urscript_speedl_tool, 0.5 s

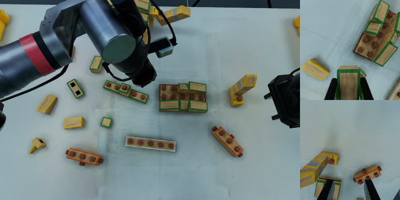R 330 471 125, 0 100 0, 16 0 -99, 47. L -10 513 238, 29 95 6, 43 -7 -90, 31. Camera 623, 1 96 29, 100 -1 0

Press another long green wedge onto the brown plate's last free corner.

speedl(in_tool([0.000, 0.000, 0.000, 0.00, 0.00, 0.00]), a=5) # right
rq_move(1) # right
speedl(in_tool([0.099, 0.074, 0.078, -0.17, 0.21, 0.84]), a=5) # left
rq_move(255) # left
